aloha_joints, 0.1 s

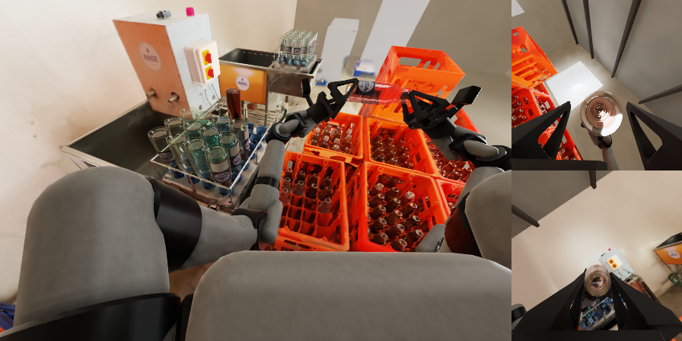R joints -6 24 43 -95 64 57 -70, 551 -359 644, 57 67 48, 78 -25 -57, 39. L joints -5 -27 -14 -87 49 42 -34, 598 -211 637, 33 -81 48, -61 21 77, 89. Torso joints 700. Base. Camera 62 63 871, 67 0 -74, 1 -100 1
[-0.089, -0.466, -0.238, -1.515, 0.853, 0.727, -0.600, 0.99, -0.103, 0.428, 0.750, -1.661, 1.123, 0.990, -1.214, 0.43, 0.700, 0.000, 0.000, 0.000]

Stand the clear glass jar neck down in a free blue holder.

[-0.112, -0.434, -0.249, -1.511, 0.901, 0.705, -0.593, 0.86, -0.096, 0.385, 0.733, -1.702, 1.123, 0.990, -1.171, 0.00, 0.700, 0.000, 0.000, 0.000]
